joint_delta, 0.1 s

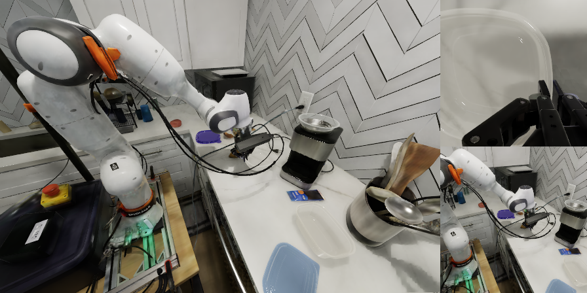R joints 10 -10 -17 -143 -4 148 -85, 504 -58 48, 20 -4 -98, -96 17 -21, 9. Camera 149 -485 508, 37 73 -58, 89 -46 -2

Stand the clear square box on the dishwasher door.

R499460506527490428510492
